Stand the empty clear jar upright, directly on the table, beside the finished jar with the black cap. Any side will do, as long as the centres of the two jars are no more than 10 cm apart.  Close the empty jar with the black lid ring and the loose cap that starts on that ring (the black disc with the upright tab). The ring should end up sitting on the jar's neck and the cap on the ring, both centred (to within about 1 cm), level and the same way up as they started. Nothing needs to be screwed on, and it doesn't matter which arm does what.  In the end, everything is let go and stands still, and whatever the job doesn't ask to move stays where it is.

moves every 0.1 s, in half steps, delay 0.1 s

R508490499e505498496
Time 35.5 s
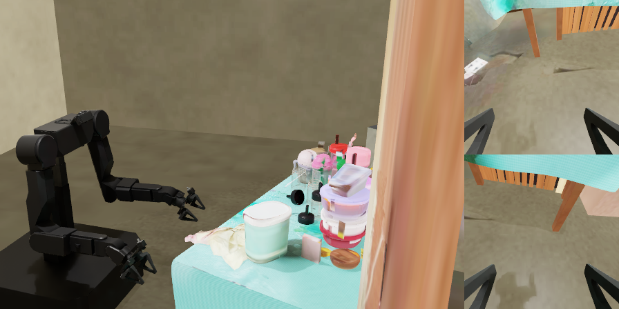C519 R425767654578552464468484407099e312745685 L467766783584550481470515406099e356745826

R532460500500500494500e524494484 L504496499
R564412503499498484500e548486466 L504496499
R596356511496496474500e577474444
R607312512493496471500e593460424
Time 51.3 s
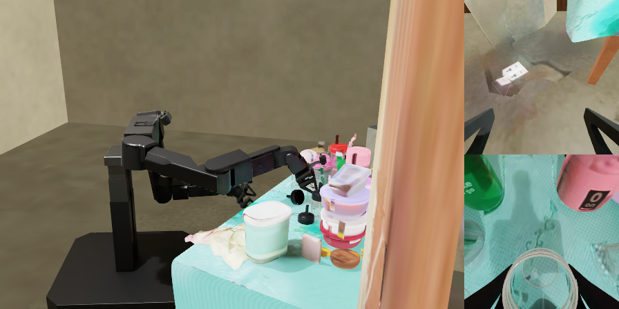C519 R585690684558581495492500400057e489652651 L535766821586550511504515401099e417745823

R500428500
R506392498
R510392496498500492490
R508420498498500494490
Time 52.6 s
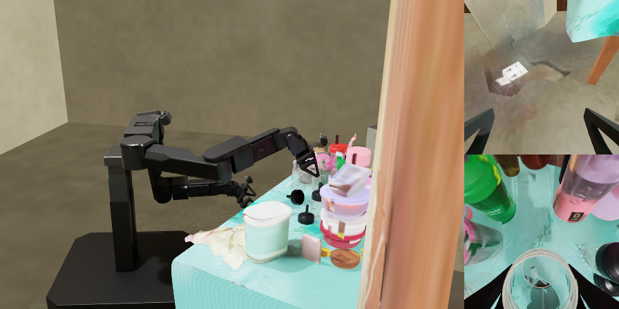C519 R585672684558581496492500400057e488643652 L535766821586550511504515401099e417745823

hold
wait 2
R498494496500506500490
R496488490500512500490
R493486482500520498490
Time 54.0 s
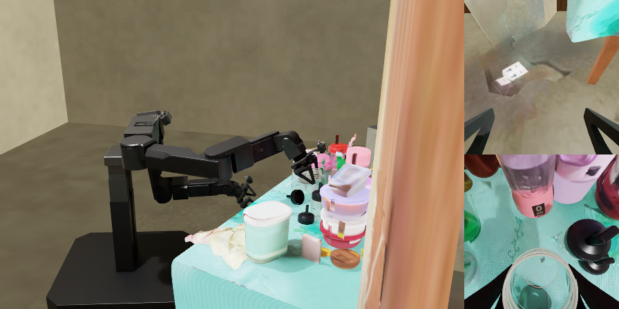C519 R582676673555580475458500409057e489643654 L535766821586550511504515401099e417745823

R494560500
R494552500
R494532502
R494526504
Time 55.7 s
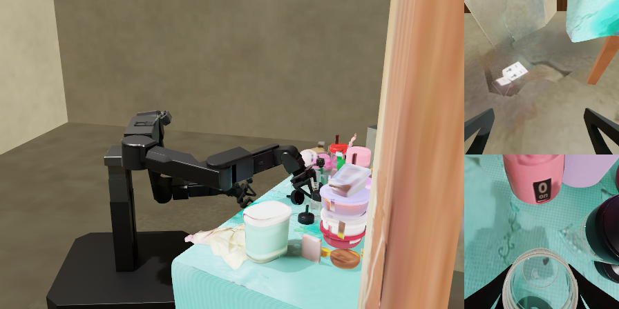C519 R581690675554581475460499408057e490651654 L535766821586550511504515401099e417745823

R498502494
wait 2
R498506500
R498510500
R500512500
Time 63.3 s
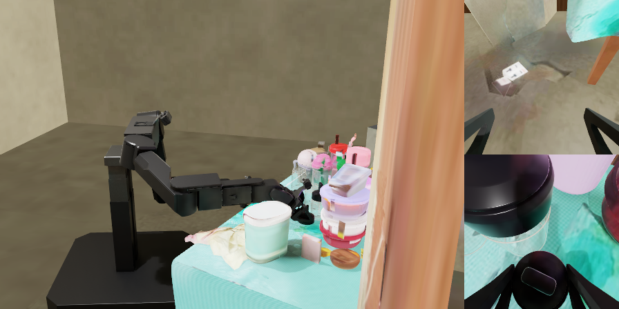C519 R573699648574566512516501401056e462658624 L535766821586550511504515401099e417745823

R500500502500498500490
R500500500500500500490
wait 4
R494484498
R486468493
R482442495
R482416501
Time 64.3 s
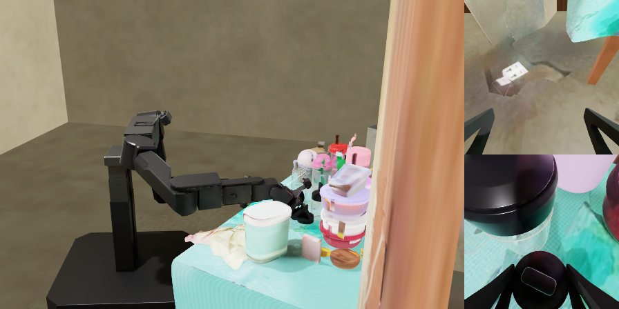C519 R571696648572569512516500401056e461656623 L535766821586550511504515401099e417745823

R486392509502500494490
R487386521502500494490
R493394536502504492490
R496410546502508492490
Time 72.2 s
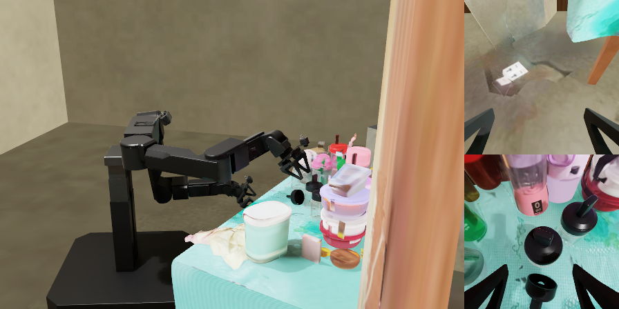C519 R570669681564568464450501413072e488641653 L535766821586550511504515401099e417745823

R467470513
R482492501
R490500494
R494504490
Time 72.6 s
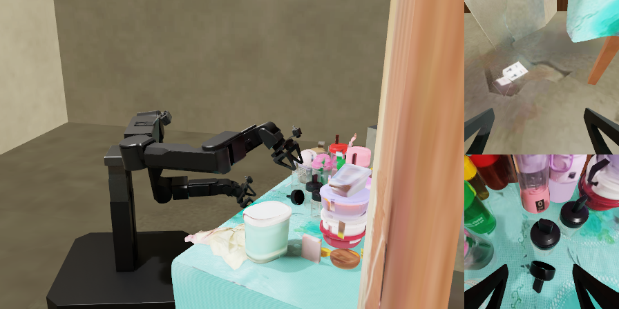C519 R566665684565567464452501413072e487635653 L535766821586550511504515401099e417745823

R496502490
R496502490
R496502490
R496502492
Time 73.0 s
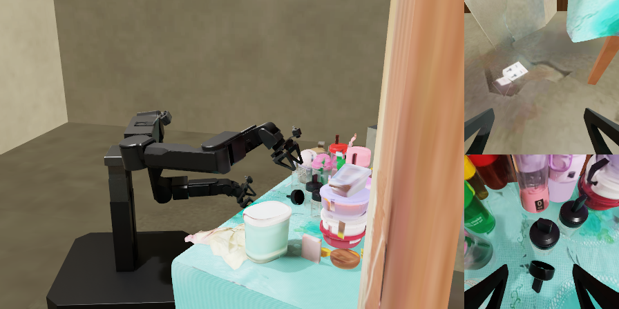C519 R566665683565567464451500413072e487635653 L535766821586550511504515401099e417745823

R498500496
hold
hold
hold
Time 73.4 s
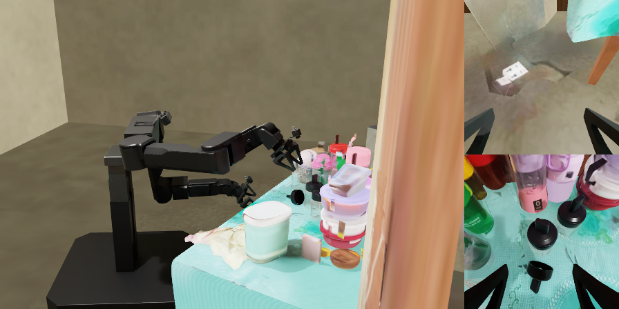C519 R566665683565567464451500413072e487635653 L535766821586550511504515401099e417745823

hold
hold
hold
hold
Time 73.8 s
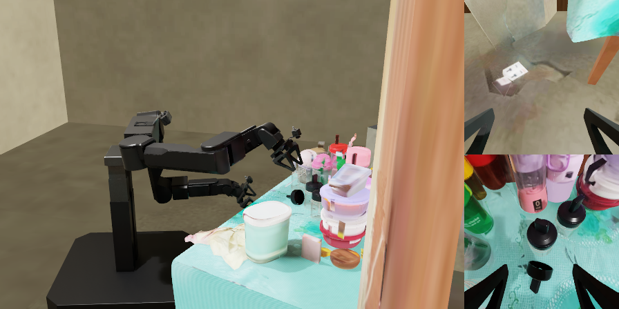C519 R566665683565567464451500413072e486635652 L535766821586550511504515401099e417745823

hold
hold
hold
hold
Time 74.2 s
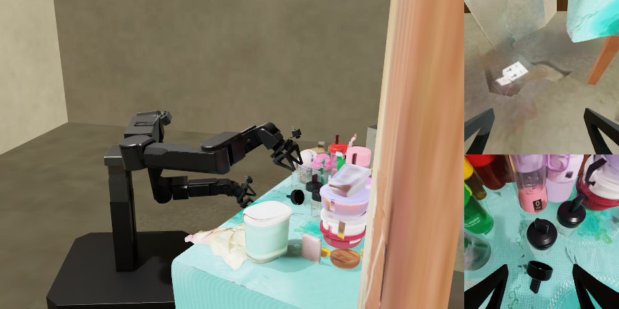C519 R566665683565567464451500413072e486635652 L535766821586550511504515401099e417745823

hold
hold
hold
hold
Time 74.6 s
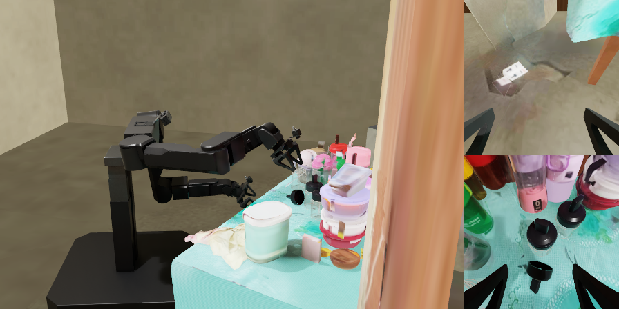C519 R566665683565567464451500413072e486635652 L535766821586550511504515401099e417745823

done
